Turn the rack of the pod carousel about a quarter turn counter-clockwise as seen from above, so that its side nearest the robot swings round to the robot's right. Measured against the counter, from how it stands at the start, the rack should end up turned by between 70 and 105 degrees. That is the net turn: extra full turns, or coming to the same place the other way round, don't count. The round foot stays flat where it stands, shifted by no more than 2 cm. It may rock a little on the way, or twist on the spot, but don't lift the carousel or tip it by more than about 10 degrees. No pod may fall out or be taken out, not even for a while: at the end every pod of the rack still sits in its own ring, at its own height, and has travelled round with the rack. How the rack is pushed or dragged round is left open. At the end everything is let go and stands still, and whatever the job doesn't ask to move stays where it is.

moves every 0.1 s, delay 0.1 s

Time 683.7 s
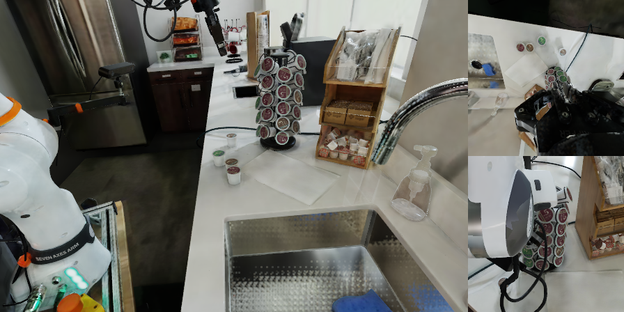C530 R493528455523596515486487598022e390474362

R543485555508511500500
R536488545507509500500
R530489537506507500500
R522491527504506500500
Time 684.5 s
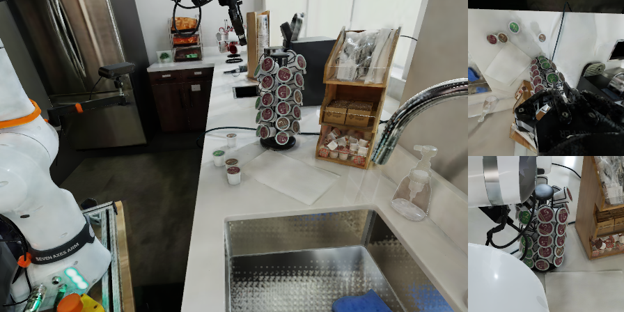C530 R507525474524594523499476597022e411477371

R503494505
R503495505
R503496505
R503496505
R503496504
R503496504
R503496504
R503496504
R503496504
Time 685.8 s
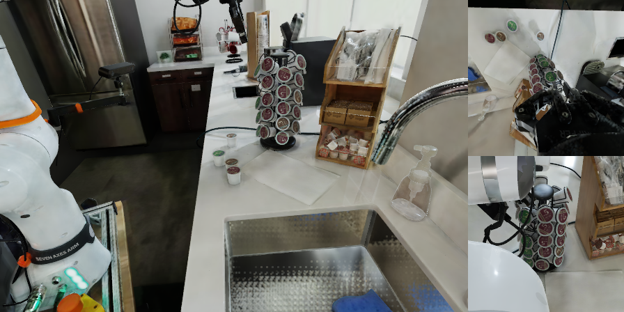C530 R508524475525594524499476597022e412477372

hold
hold
hold
hold
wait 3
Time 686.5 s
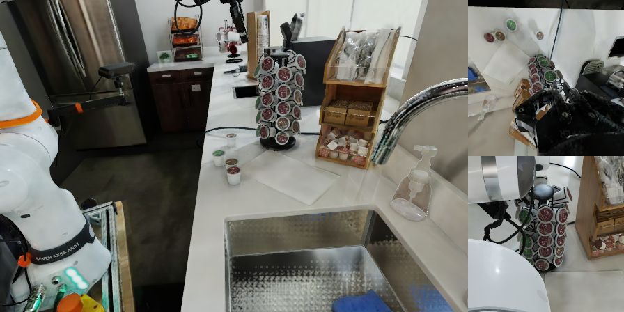C530 R509524476525594524500476597022e413478372

hold
R507508498
R516516497
R521525500
R525531504
R526531507
R525529508
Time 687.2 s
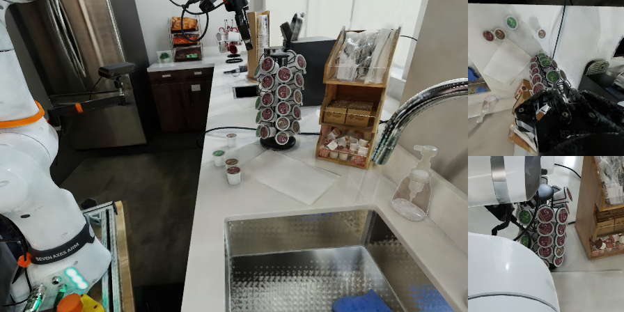C530 R513530476524595522500477597022e416479373

R522524507
R519519506
R515513505
R512509504
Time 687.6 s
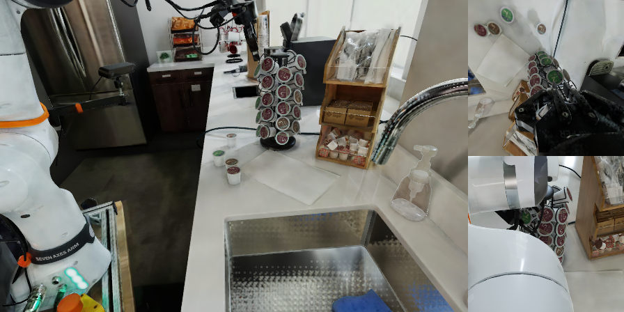C530 R518539478523595522500477597022e421481375

R509504500500496497500
R508501497499491496500
R508499492497483494500
R508498487496477492500
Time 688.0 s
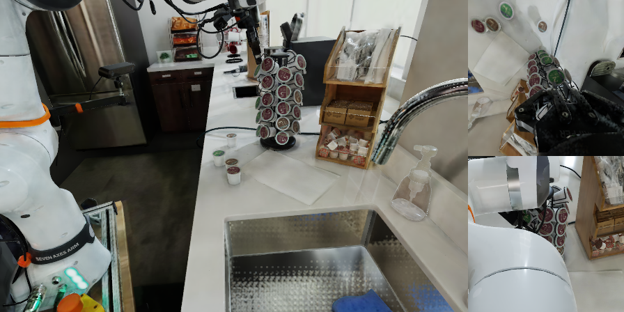C530 R520541478524595522496479598022e423482376

R511498482494470491500
R512499477493466490500
R512499475492463490500
R511500474492462490500
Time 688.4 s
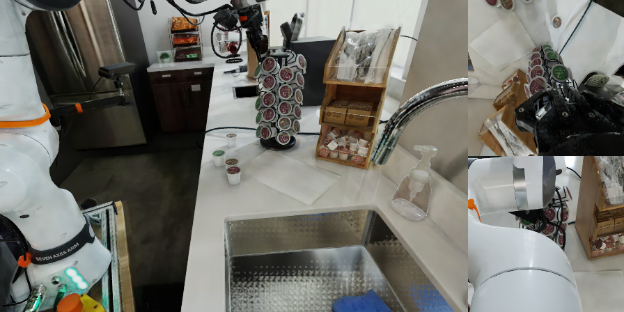C530 R523541475524595521467487593022e424482375

R510499476492462490500
R508499478492462491500
R508498481493463491500
R508498484493463492500
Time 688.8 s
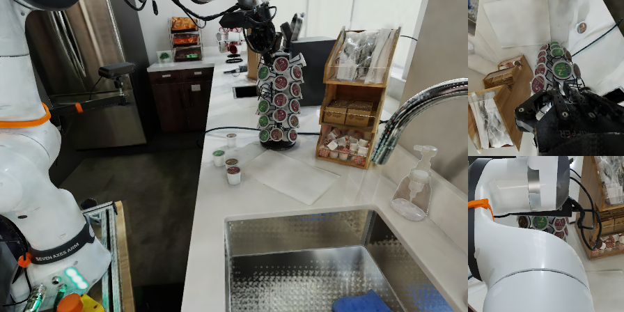C530 R529541469525595520434502575022e424482374

R508498487494466492500
R508498490495468493500
R508498493496471494500
R508499496497473495500
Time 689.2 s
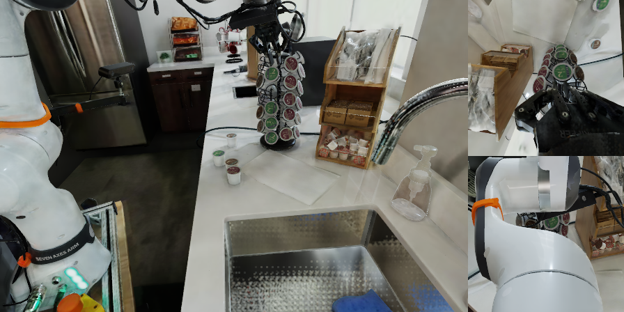C530 R532541466526595520413514548022e425482373

R508499498498477496500
R509499501499479496500
R509499502499482497500
R509499503500483497500
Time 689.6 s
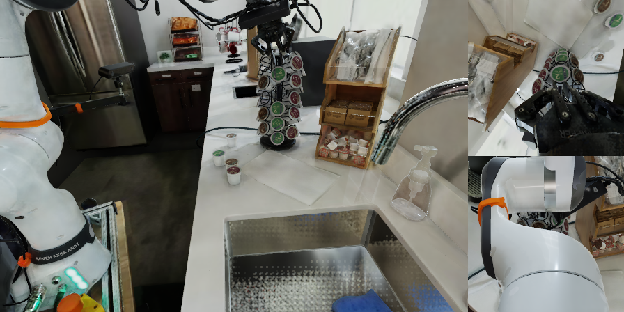C530 R535541464526595520406520527022e426482372

R508499503500486498500
R506498502501489498500
R505495502501492499500
R503492501502494499500
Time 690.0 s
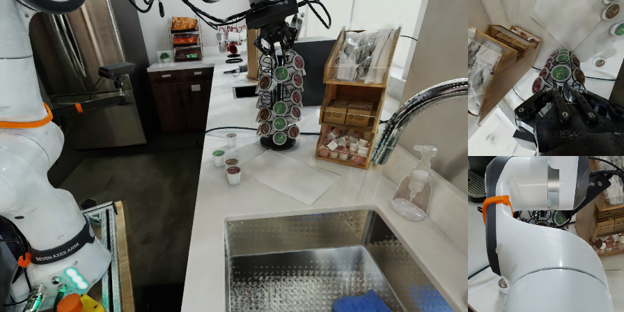C530 R536541464526594520404523516022e427483373

R502483499502496500500
R501475496502497500500
R500470491501497501500
R499469488501497501500
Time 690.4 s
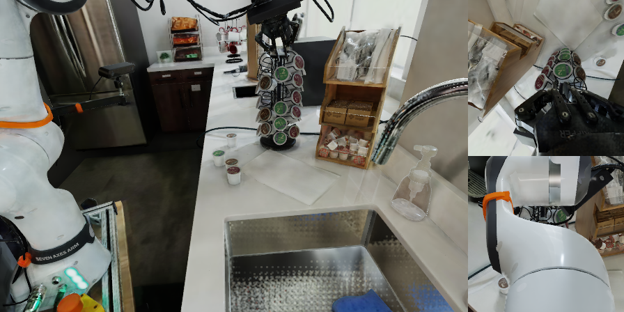C530 R538536464527594521404524514022e428483373

R498477490501497501500
R496486493502497501500
R495494496502497501500
R493498497502497502500
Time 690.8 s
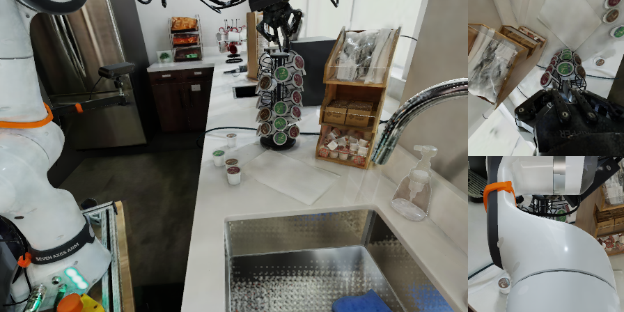C530 R539531462527594521404525515022e428483373

R493498497502496502500
R493498497502496502500
R493498497502497502500
R493498497502497502500
R493498497502497502500
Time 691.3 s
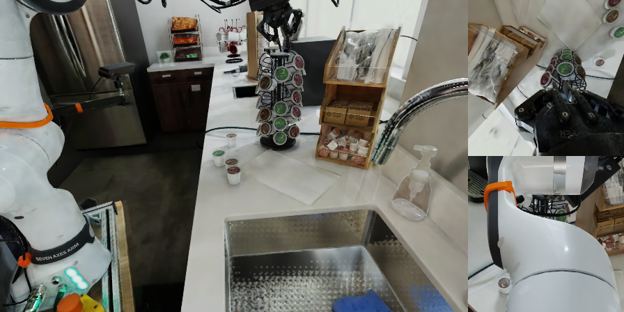C530 R539531462527594521404525514022e428483372

R493498497502497502500
R493498497502497502500
R493498497502497502500
R494498496
R495498496
R495498497
